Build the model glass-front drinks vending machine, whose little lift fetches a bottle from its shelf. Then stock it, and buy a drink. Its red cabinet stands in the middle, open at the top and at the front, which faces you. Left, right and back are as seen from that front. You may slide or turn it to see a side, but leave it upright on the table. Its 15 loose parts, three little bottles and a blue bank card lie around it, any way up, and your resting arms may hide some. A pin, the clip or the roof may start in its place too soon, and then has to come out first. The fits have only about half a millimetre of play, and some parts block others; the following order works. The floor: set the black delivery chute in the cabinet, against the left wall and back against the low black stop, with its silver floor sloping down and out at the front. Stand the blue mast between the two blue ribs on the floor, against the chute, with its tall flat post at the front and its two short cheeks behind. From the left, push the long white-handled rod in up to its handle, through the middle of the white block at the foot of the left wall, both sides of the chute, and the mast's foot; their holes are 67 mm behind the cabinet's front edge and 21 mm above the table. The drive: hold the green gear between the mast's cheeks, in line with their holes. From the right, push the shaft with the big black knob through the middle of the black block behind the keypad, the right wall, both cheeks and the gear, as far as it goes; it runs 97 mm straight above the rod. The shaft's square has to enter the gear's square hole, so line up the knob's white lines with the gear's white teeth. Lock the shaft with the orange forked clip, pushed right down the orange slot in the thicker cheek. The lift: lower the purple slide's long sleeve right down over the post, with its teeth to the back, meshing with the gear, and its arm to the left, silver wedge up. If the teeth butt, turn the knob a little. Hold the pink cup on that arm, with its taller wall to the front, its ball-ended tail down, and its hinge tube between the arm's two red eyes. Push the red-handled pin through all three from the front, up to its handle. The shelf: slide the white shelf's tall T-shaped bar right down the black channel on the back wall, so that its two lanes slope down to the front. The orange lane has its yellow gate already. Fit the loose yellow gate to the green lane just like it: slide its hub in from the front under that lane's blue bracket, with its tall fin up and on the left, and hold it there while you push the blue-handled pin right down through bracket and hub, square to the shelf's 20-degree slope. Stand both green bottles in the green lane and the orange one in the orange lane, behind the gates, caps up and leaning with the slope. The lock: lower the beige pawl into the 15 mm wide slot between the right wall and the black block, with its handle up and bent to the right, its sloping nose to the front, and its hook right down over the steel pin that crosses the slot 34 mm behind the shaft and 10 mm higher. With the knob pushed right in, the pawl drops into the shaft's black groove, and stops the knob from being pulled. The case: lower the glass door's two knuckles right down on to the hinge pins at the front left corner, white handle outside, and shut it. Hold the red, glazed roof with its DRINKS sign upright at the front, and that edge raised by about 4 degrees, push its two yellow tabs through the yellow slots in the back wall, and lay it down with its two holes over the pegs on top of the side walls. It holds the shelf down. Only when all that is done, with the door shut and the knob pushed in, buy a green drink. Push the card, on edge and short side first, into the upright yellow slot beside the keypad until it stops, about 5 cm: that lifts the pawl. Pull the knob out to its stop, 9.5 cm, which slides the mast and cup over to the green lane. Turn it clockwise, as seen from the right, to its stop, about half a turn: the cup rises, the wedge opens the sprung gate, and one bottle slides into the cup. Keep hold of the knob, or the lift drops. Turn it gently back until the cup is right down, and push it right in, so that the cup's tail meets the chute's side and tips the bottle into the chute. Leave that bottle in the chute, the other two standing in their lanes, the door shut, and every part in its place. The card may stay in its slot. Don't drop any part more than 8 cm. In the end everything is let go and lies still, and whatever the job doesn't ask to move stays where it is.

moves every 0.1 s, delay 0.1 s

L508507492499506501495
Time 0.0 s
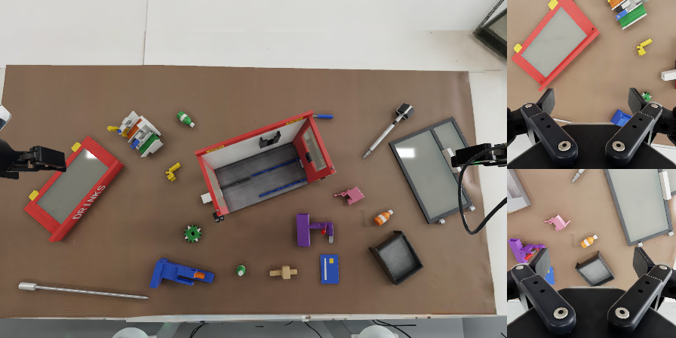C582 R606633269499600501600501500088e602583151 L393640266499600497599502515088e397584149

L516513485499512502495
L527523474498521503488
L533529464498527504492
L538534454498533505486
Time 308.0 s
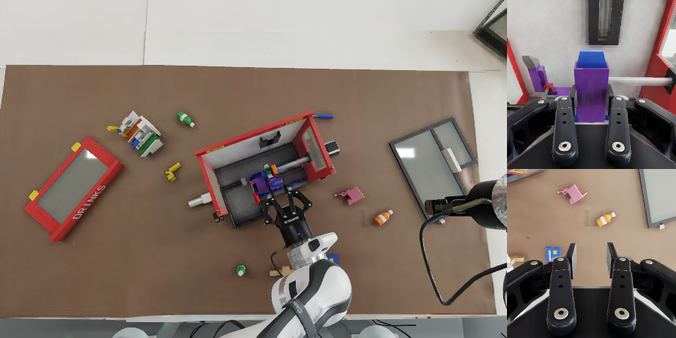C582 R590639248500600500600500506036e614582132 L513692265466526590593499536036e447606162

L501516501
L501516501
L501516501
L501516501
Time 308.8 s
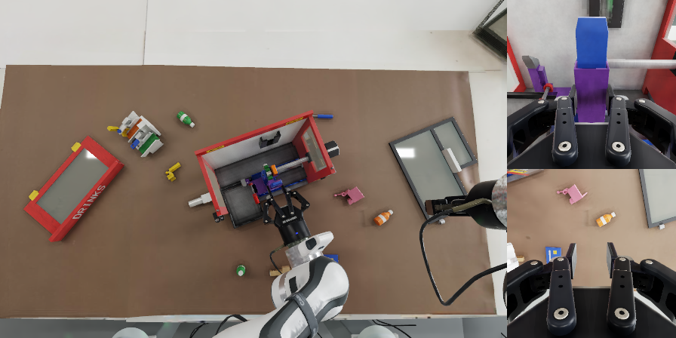C582 R590639248500600500600500506036e614582132 L513699265465526590593499536036e450609163

L502518501
L502518501
L501521501
L500525501
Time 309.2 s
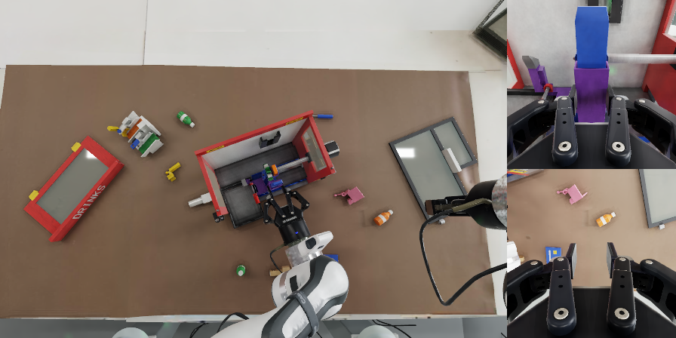C582 R590639248500600500600500506036e614582132 L513700265466525590593499536036e451610164

L500528501
L499531501
L499533500
L498536500
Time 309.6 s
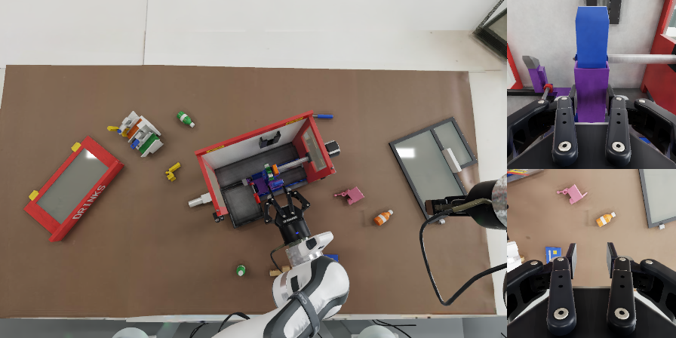C582 R590639248500600500600500506036e614582132 L514700265466524591594499535036e451611164

L498539500
L498541500497501499490
L497541499497501499490
L500500500500500500490
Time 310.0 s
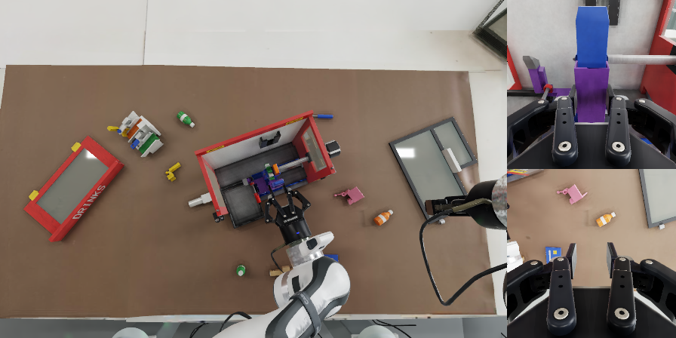C582 R590639248500600500600500506036e614582132 L514700266466522591594499535036e452611164

hold
hold
hold
hold
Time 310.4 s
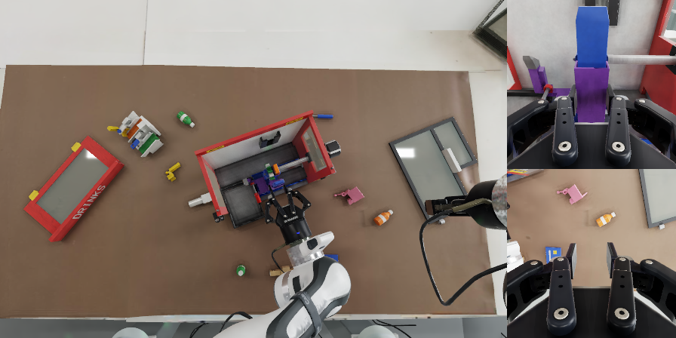C582 R590639248500600500600500506036e614582132 L514700266466522591593499536036e452612164

L500500500500500500524
L500501500500500500524
L500501500500500500524
L499501500499500500517
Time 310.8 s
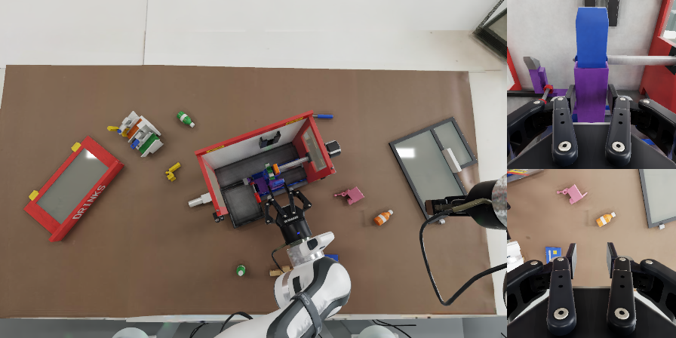C582 R590639248500600500600500506036e614582132 L514700266466521591594499535048e452612164

L498502500499500500505
L498503500
L497503500
L498503500
L497503500
L498503500
L498503500
L498503500
L497504500
L497504500
L500502492
L503500485
L505499479
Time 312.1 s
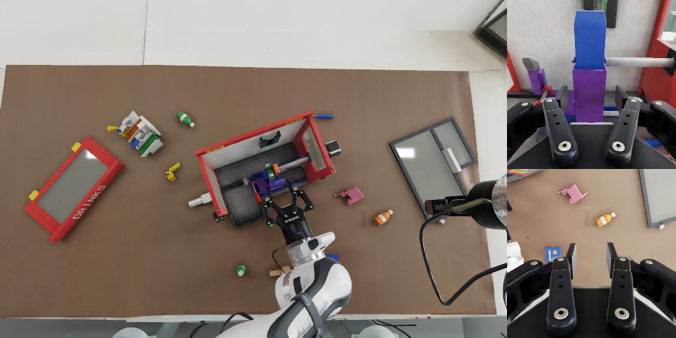C582 R590639248500600500600500506036e614582132 L515699265466521592594498535060e453612163

L504497477
L502496479
L498496485
L496496487
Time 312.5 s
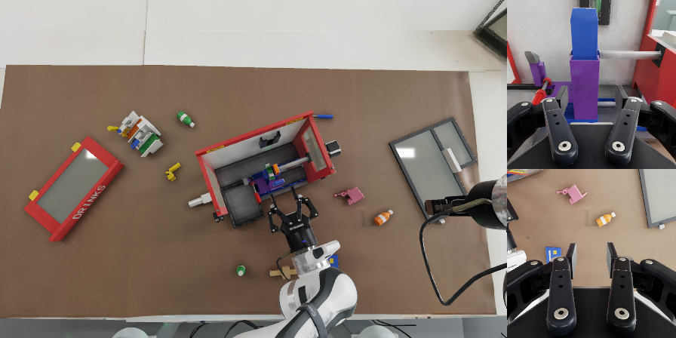C582 R590639248500600500600500506036e614582132 L519699260467521592594499534060e454611161

L495495489
L495495488
L496494486
L496494485
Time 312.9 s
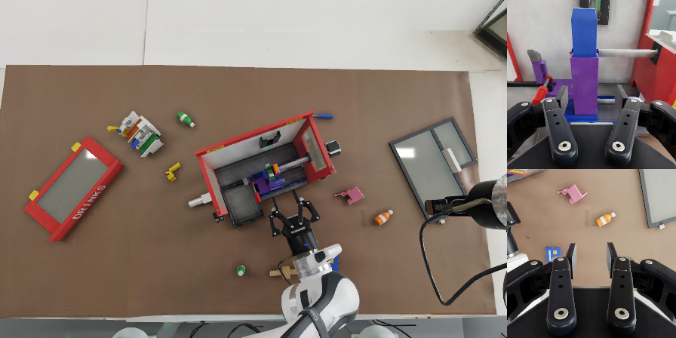C582 R590639248500600500600500506036e614582132 L519699258467521592594499534060e454611160

L495494487
L494494490
L493495493
L492495494
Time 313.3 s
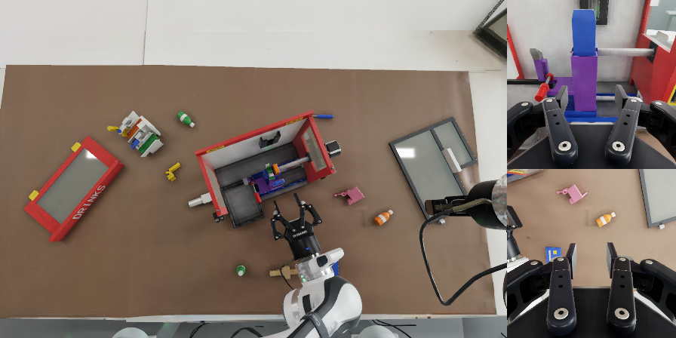C582 R590639248500600500600500506036e614582132 L520699256467521592594499534060e454611160

L493496495
L493497495
L493498496
L493498496
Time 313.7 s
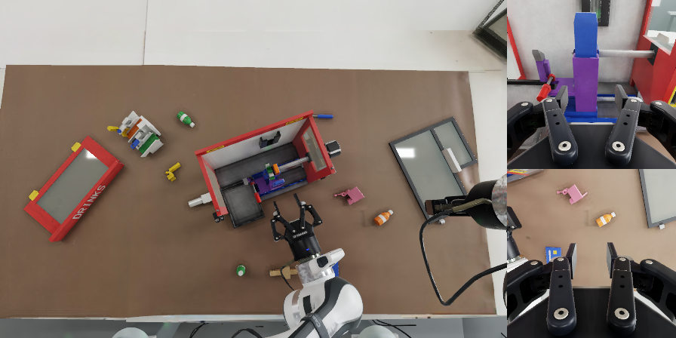C582 R590639248500600500600500506036e614582132 L520698256466521592594498535060e454611159

L493498496
L493498496
L493498496
L493499496
L494499497
L495500499
L496500500
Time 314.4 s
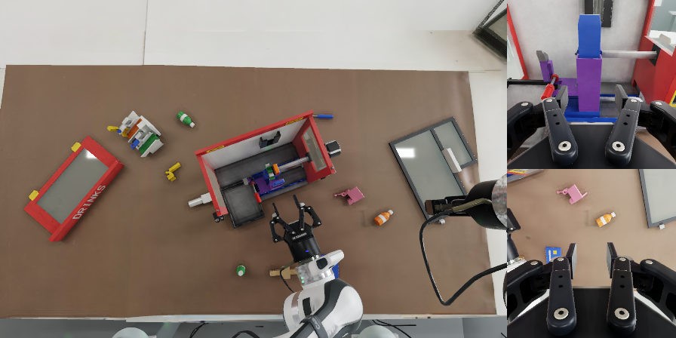C582 R590639248500600500600500506036e614582132 L519697255466521591594498535060e453610159

L496501500
L497502500
L497502501
L497501501
L497501501
L497501501
L497501501
L497501501
L498501501
hold
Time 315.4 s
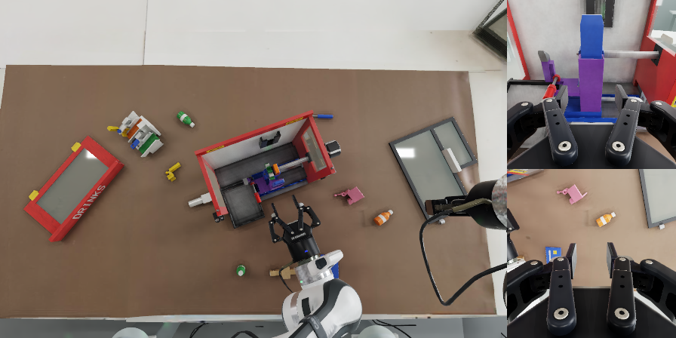C582 R590639248500600500600500506036e614582132 L518698255465522591593499536060e453610159

hold
hold
hold
L499497499499503507500
L496493498498506514500
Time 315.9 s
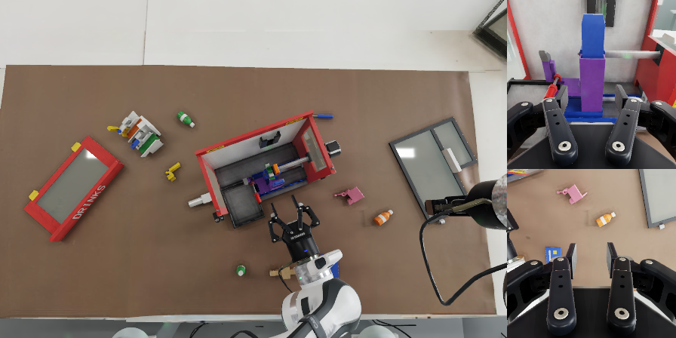C582 R590639248500600500600500506036e614582132 L518698255465522591593499536060e453609159

L493488497497510524492
L492483497497513530492
L490480496497516536488
L489480495497518540495
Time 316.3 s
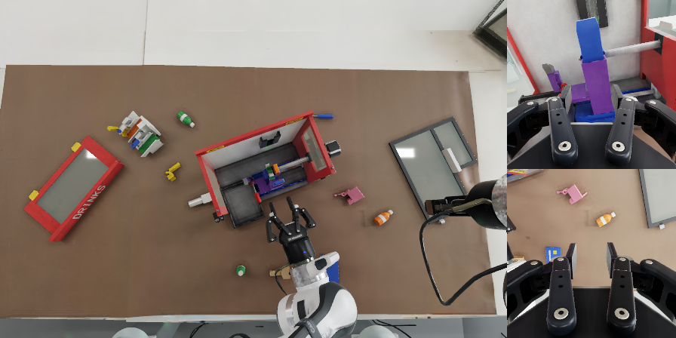C582 R590639248500600500600500506036e614582132 L515695254468518593593527526052e450606158

L488482495496520543491
L488485494495521544500
L488489494495521544492
L488492495494521544500
